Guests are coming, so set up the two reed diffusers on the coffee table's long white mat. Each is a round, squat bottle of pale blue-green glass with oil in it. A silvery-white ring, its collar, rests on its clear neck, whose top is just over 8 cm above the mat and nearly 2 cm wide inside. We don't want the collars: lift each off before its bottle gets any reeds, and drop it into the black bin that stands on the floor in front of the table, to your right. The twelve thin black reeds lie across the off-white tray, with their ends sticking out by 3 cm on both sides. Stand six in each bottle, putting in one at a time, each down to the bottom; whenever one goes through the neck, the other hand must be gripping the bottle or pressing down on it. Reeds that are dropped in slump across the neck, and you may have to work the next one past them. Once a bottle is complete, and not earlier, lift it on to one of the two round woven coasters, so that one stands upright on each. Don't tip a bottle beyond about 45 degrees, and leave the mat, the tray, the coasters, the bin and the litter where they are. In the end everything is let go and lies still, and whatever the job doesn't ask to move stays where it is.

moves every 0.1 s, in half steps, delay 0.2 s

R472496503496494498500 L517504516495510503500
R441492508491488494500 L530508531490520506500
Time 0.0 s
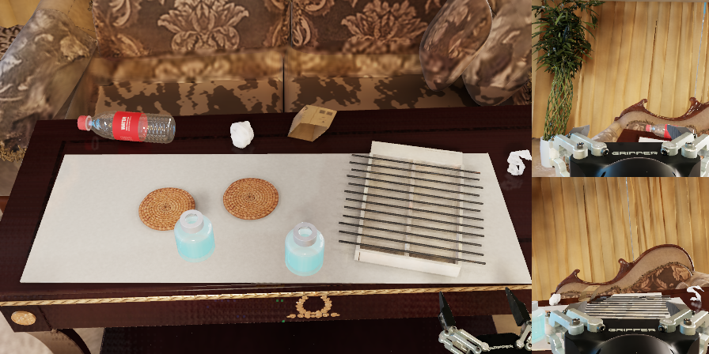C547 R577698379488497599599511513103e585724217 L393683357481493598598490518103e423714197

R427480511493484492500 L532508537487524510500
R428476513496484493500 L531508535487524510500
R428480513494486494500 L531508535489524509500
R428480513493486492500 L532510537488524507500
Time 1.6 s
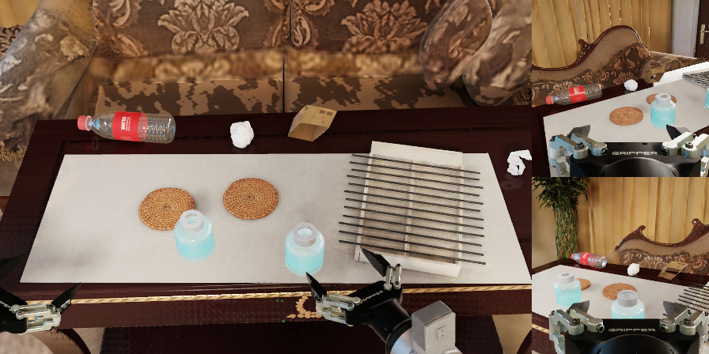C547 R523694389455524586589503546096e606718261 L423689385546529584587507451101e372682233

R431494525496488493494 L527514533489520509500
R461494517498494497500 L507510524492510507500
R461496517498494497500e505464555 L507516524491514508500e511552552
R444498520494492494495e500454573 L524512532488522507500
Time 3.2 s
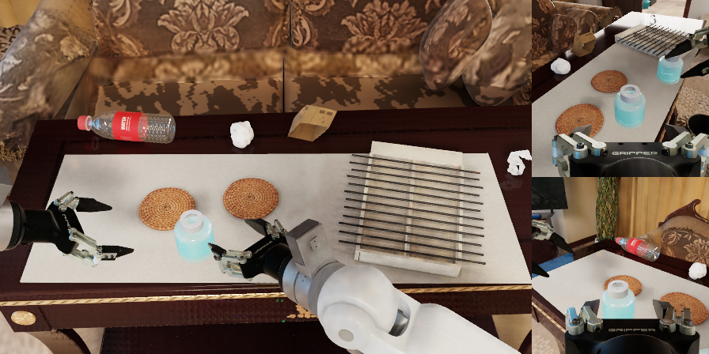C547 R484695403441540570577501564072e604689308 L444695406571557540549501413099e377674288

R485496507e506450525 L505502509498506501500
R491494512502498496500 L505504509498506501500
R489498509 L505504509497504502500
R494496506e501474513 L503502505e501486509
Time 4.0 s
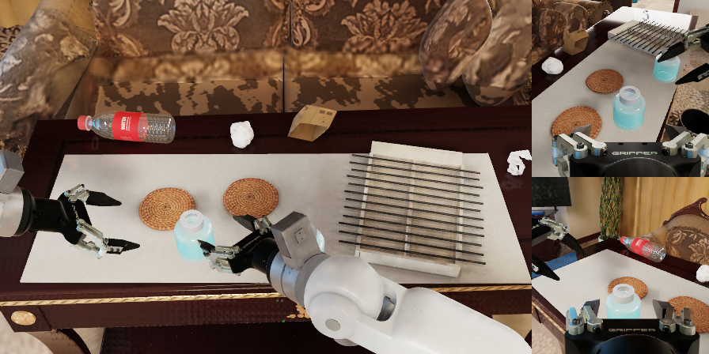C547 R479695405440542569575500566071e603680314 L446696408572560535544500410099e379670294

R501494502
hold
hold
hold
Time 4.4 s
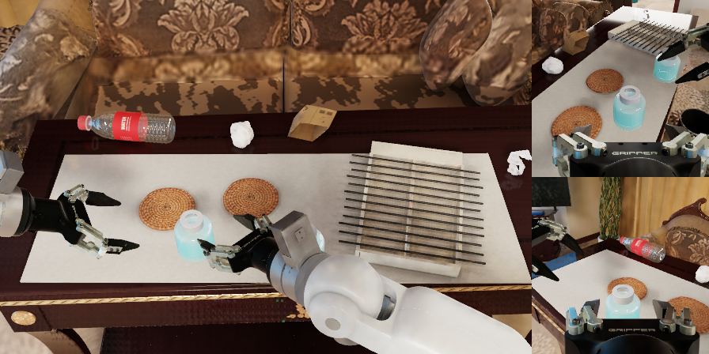C547 R479695405440541569576500566071e603680314 L446696408572560535544500410099e379670294

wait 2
R488516514500500500495
R473532528500500500495
R464540534497500499493e468482529
R465538535497500499495e469476530
R468530543
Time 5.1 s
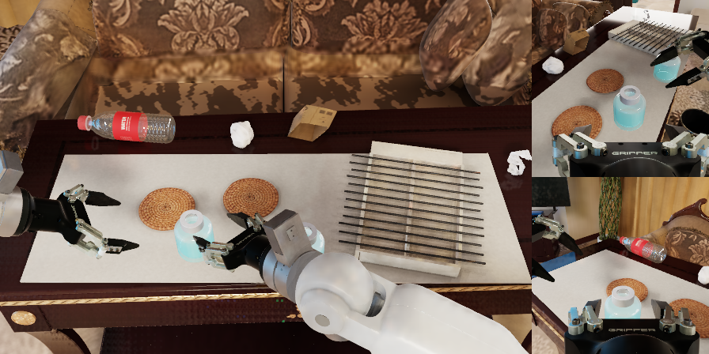C547 R476698408440541569576500565067e600680316 L446696408572560535544500410099e379670294

R467530541
R474522534
R481514526e478482518
R490506515500500500465e491480512
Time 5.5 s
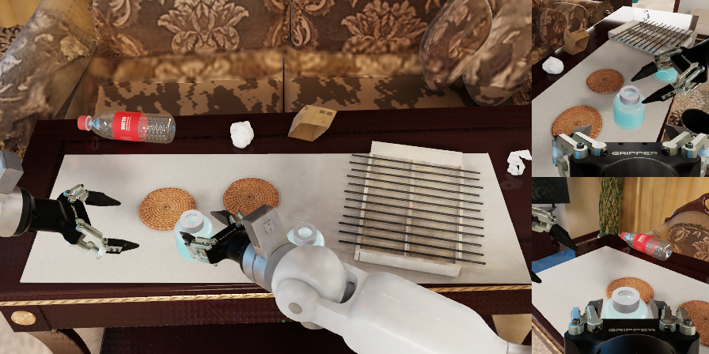C547 R469704416440542568576501566063e593678321 L446696408572560535544500410099e379670294

R496502505502500499465
R498502501500500500476
R497502499500498500490
R499500498500498500490
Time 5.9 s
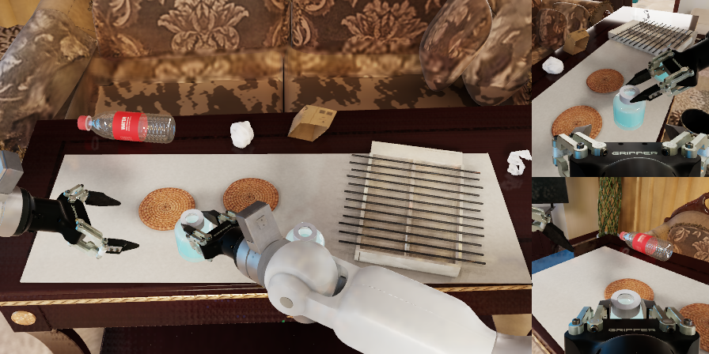C547 R467705418441542569576500565039e591676323 L446696408572560535544500410099e379670294

R500500500500500500490
R500488500
R499474498
R498448501
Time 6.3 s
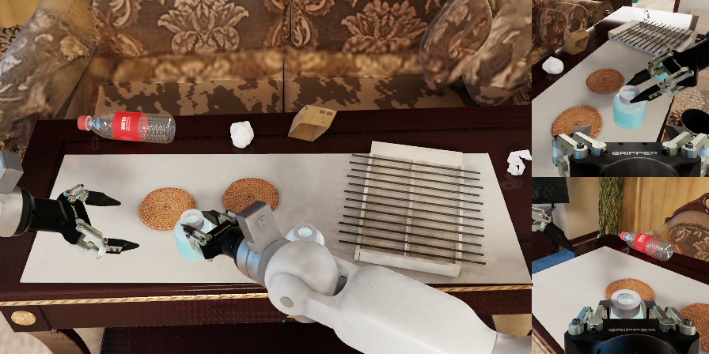C547 R467705418440542568576500566039e591675323 L446696408572560535544500410099e379670294

R498432501
R498452501e505466509
R498482501e505476504
hold
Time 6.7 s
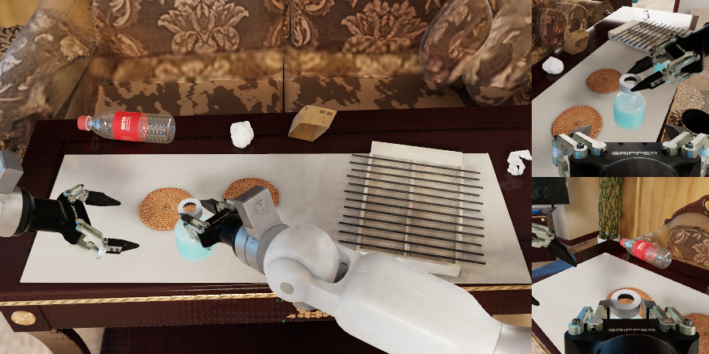C547 R467697418440542568576501565039e591672324 L446696408572560535544500410099e379670294

hold
hold
hold
hold
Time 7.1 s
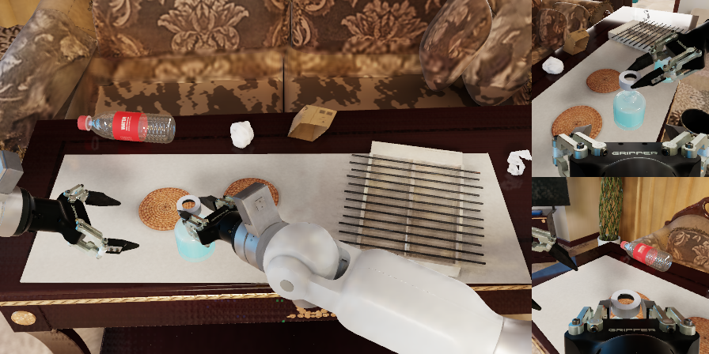C547 R467696418440542568575500566039e592669324 L446696408572560535544500410099e379670294

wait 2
R528498488
R554498477500502500490
R565500472
R556506466500502500490
R558512465e558486465
R559514462e557482463
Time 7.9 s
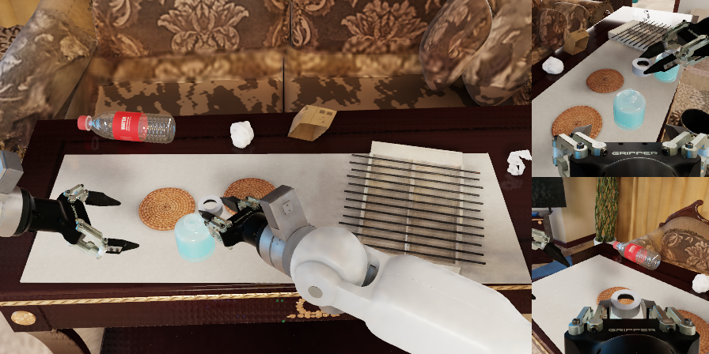C547 R478694415442541570577499564039e601668320 L446696408572560535544500410099e379670294

R562504467499502498490
R560498468
R557498467
R560502468500502500490
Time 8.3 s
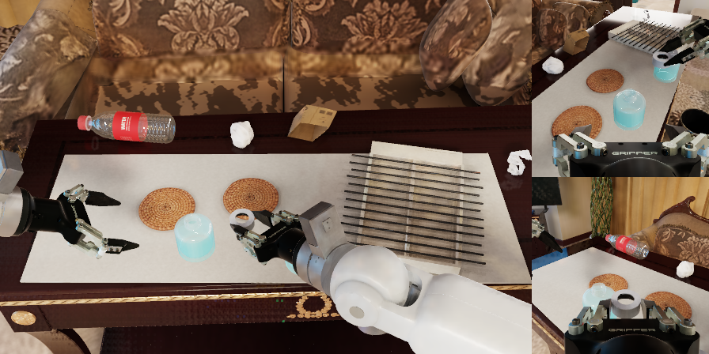C547 R491695409443542571578500563039e613666312 L446696408572560535544500410099e379670294

R559504466
R558510465498502501490
R562512467
R561512465
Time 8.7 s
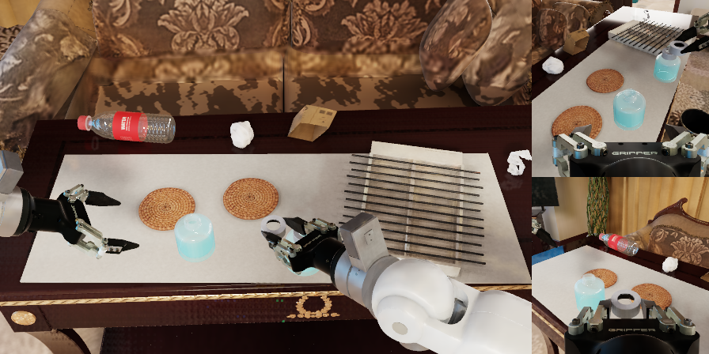C547 R504693404444541572579500562039e623663301 L446696408572560535544500410099e379670294

R562512467497502499490
R559512466497504499490
R559512466
R561510465
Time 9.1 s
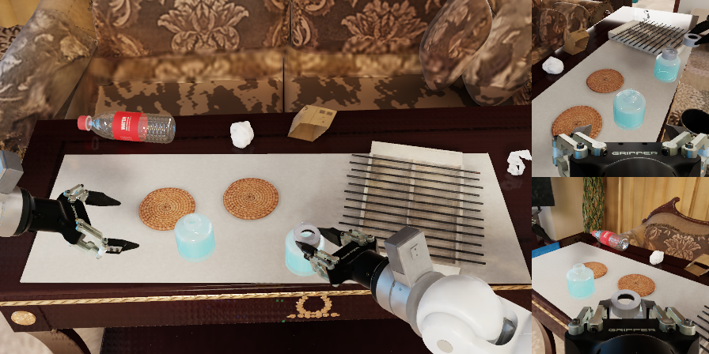C547 R517693398445541573580500560039e631661289 L446696408572560535544500410099e379670294

R563510469499502498490
R562512467
R559512466498502501490
R562512467
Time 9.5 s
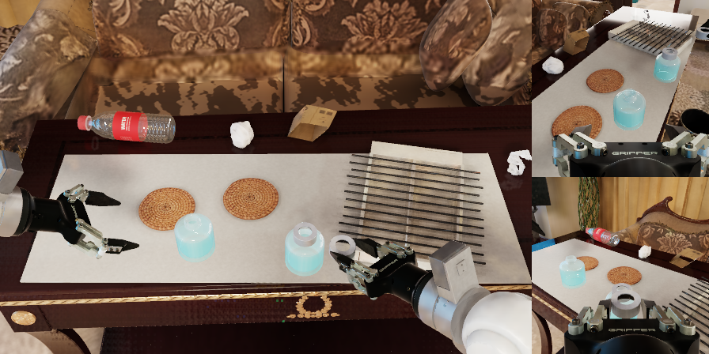C547 R530693392446541574581500559039e637657276 L446696408572560535544500410099e379670294

R562514467497504499490
R565514468
R561514465
R563516469497502499490
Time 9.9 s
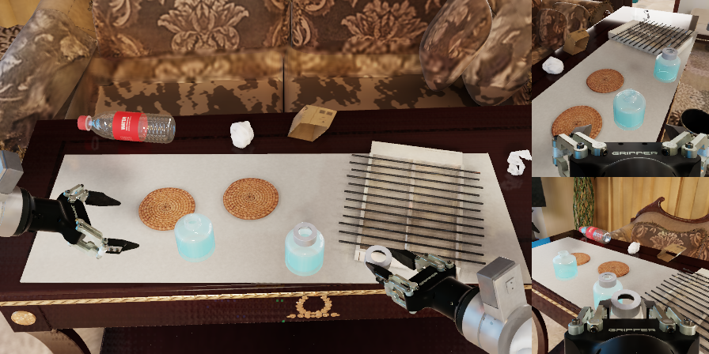C547 R544693387448541575582500557039e641653262 L446696408572560535544500410099e379670294

R562518467497504499490
R562520467
R562522467
R566524469496504498490
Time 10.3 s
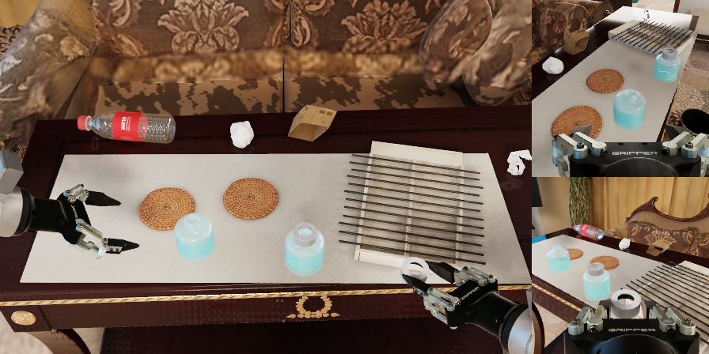C547 R557693381449540576583500556039e642648248 L446696408572560535544500410099e379670294

R567530471496506498490
R563532469
R563538469
R565542472497504499490
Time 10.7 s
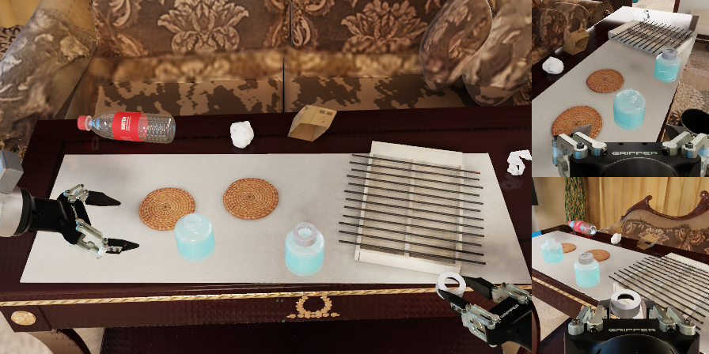C547 R569695375450541577584500555039e642644237 L446696408572560535544500410099e379670294

R562546471e492466475
R561548470e492464479
R559552471495504499490
R558552472496504498490
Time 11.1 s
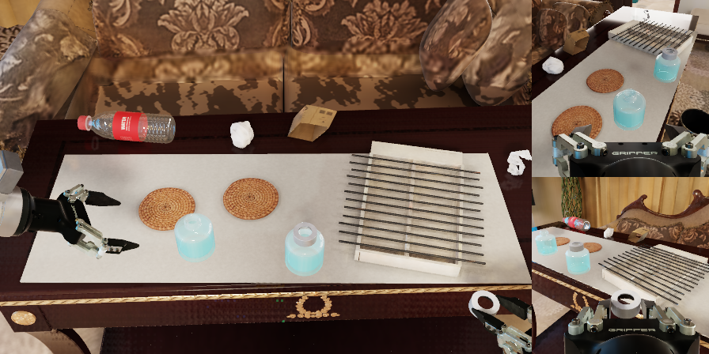C547 R581700370451540577584500554039e640639230 L446696408572560535544500410099e379670294

R552558471
R553560472495502499490
R553564472495504499490
R552564473
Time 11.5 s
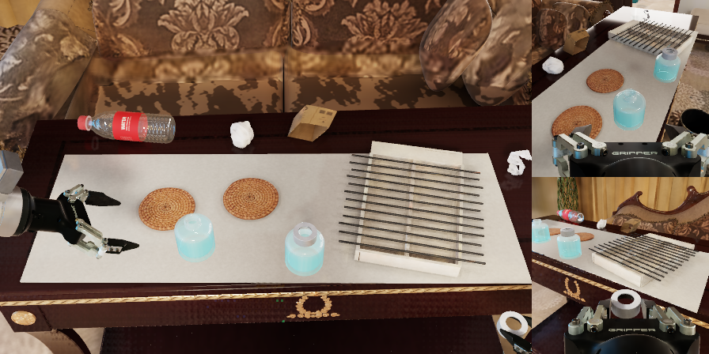C547 R592708366452540578585500552039e639636227 L446696408572560535544500410099e379670294

R549566473
R549566473497502499490
R549566473
R548568471495502499490
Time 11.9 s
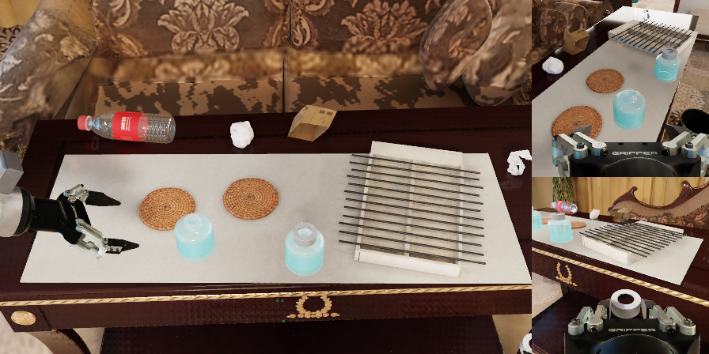C547 R603718362454540579586499551039e639635228 L446696408572560535544500410099e379670294

R528546481
R524542481
R524542481
R529548478496502500490
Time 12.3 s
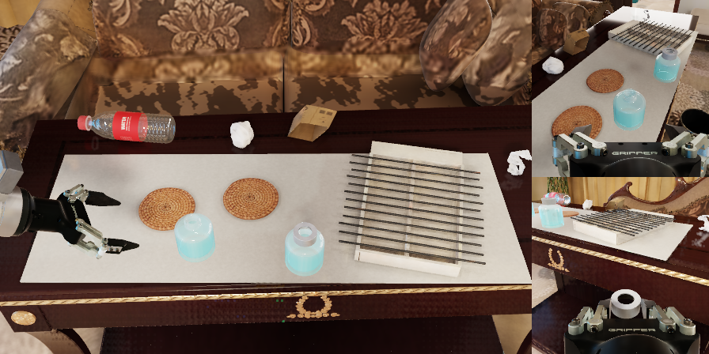C547 R610726359455541579587499550039e640636230 L446696408572560535544500410099e379670294

R517532485
R512528486
R512526486
R514528484
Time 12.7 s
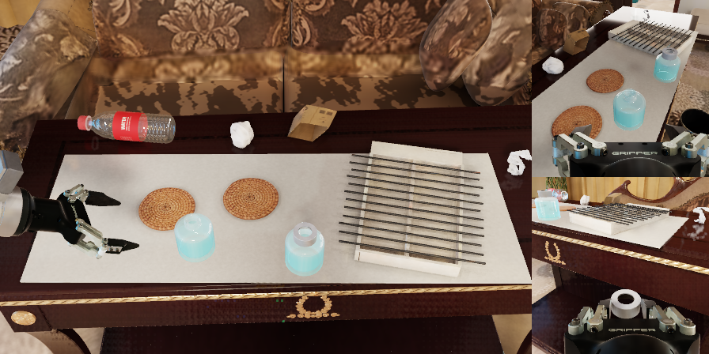C547 R615731357455541580587499549039e640637232 L446696408572560535544500410099e379670294

R511526487
R509524488
R509524488
R509522488
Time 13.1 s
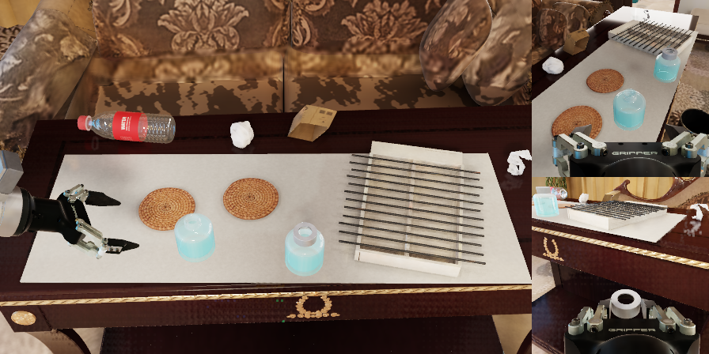C547 R617734356455541580587499549039e641637234 L446696408572560535544500410099e379670294

R506522487
R503518489
R499514491
R499512491
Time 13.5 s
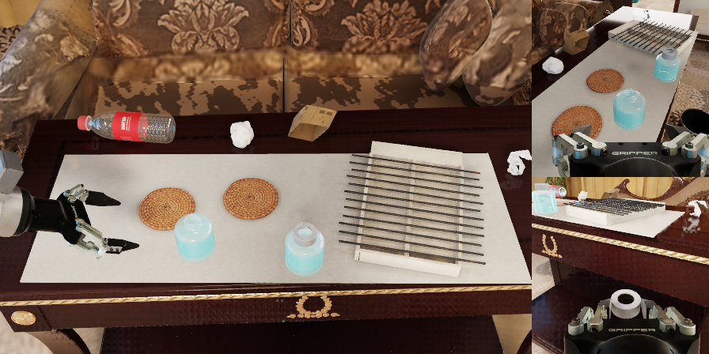C547 R619736355455541580587499549039e641638235 L446696408572560535544500410099e379670294

R498512492
R498512492
R499508494
R500504496
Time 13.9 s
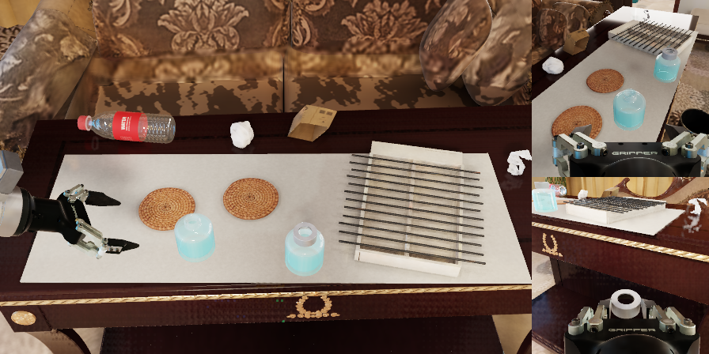C547 R619737355455541579587500549039e641638235 L446696408572560535544500410099e379670294

hold
hold
hold
R500500500500502500528 L519518505502494496495
R500500500500502500528 L537534508505490492495
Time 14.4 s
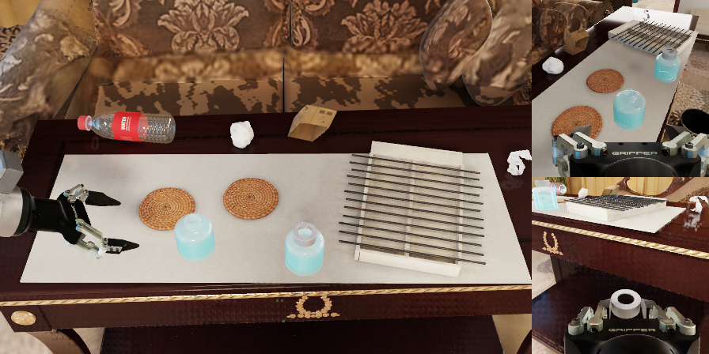C547 R619737354455542579587500549039e641638235 L446696408572560535544500410099e379671294

R493476511502496487521 L547544500503492493495
R488450526503492475505 L546534502505490492500
R488440533507494481500 L535522500503494493500
R482434539510492482500 L537526499501496495500e499510491
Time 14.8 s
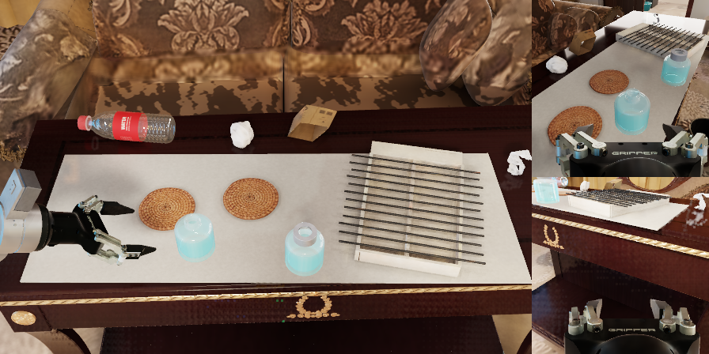C547 R619737354457546578586495551066e640637233 L452703411571556543551500414093e379675291

R482432539509490473500 L540526508505492492500e501512490
R485436537509494480500 L531530497502494496500
R481440538509492480500 L535528504
R478438541510488470500 L543526516502498496500
